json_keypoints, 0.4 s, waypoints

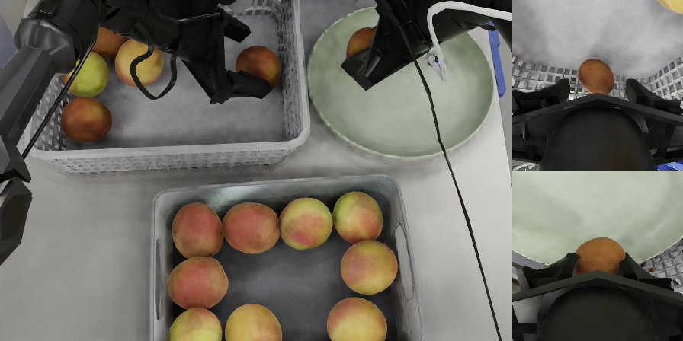R 515 -109 59, 31 43 -85, -82 58 0, 41. L 510 28 49, 18 -66 -73, 96 28 -2, 74. Camera 3 1 726, 47 2 -88, 1 -100 -2
{"right": {"points": [478.1, -161.0, 161.0, 539.6, -126.9, 59.2, 490.2, -91.8, 59.1]}, "left": {"points": [489.0, 107.4, 136.2, 555.6, 41.7, 47.5, 465.2, 14.8, 49.8]}}

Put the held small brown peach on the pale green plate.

{"right": {"points": [479.5, -160.3, 145.2, 538.0, -123.5, 43.2, 491.9, -91.2, 43.9]}, "left": {"points": [491.1, 98.1, 119.0, 557.3, 31.6, 30.5, 466.7, 5.1, 33.1]}}
